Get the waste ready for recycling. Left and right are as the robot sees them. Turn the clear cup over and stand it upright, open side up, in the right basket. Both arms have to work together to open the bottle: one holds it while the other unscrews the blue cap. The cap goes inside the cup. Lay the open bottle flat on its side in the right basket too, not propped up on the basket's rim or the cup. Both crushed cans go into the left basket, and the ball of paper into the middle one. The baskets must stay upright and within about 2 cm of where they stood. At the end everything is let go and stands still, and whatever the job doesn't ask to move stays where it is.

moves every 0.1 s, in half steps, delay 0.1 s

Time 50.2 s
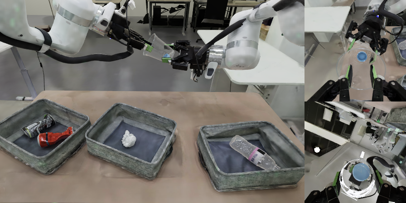C536 R512569425402502519484543411067e597515307 L500563423587548511512501401039e409514301

L480480442511480503500
L507498433510482501500
L531522465505490501500
L536524497
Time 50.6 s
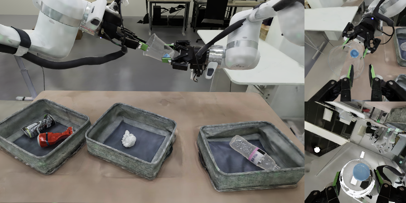C536 R512569425402502519484543411067e597515307 L497559411584548524523507403034e405507287

L535520519
L535518516
L522508506500500500466
L508500505500500500466
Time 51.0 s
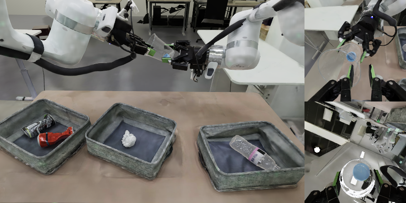C536 R512569425402502519484543411067e597515307 L504564413584548524523507403033e407508289

L498498504500500500469
L498500501500500500479
L500500500500500500488
L503500498
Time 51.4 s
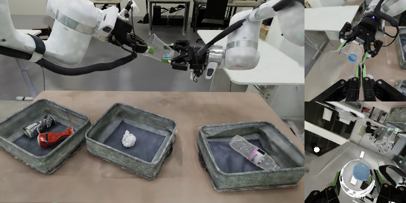C536 R512569424402501518484543411067e597515307 L504563413584548524524507403004e407509290

L503500498
L503500498
L503500498
L503500498
R501500502500500500520 L502500499
R500500500500500500520 L500500500
R524506497500500500520
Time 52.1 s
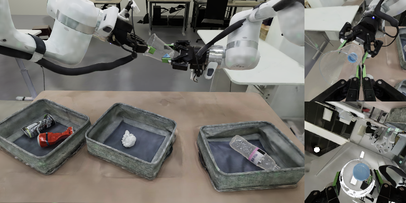C536 R512569425402501519484543411070e597515307 L504563414584548524524507403004e407509290

R548512495500500500513
R574518488500498500505 L498500504
R581516484502498499500 L498500504
R596508485516502476500 L514508485502500508497
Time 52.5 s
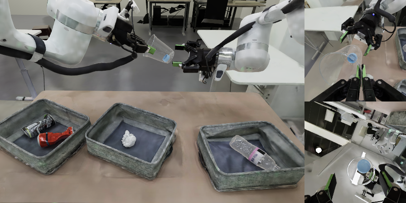C536 R524571425402502520482544412087e600514305 L504563413584548524523507403004e408509290

R609500488529508455500 L531516463506502515497
R618486488532508441500 L559528430509504527497
R619492485531504439500 L567536413512506535497
R622506490530500440500 L573540408510508541497
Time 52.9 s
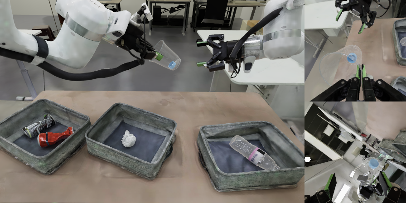C536 R549570425409529529496565424087e602509295 L513568403578558523518515403004e409508287

R623504492528498441500 L572540410510510541497
R622498490524494439500 L571542411508510542497
R622496490522492436500 L573540412507510540497
R626498493518488436500 L575542411507512540497
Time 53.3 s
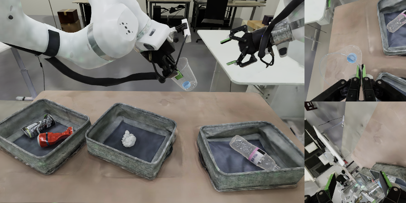C536 R576570425429559538530575440087e603506285 L528577383560577522503525403003e412508284

R626500493516486437500 L576538413507514540497
R626500493510482436500 L574538414505514539497
R625498491508482435500 L579536413504516537497
R626496493503480435500 L579536413502516538497
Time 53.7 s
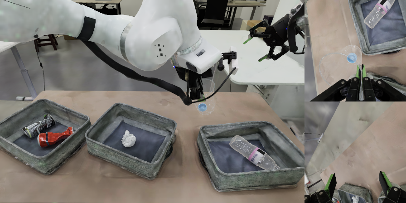C536 R604568425459581541568557454087e603505282 L544586362538590519484527405003e421511286

R627498494502478436500 L581536412501516537497
R624500494495478438500 L579542413498516536497
R619500497493480441500 L576550420497516534497
R589500496492484456500 L556568446498510524497
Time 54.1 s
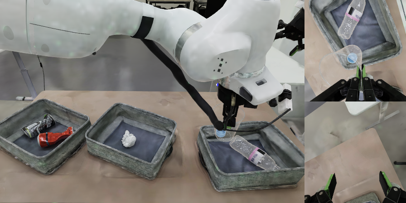C536 R631567424494592539593519468087e604506283 L560596342515598515465519408003e437520291

R564500494493490469500 L539580468501506513497
R526504494495494484500 L513570490
R507504496497498495500 L506550499
R498506497 L501536502
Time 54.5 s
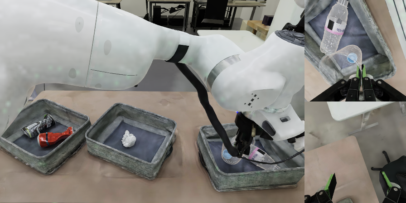C536 R643566424510592537597500474087e605506284 L567611336506599514459515410003e449530293

R500506496 L501536502
R500506496 L503524501
R499506494 L503506501
R498504497
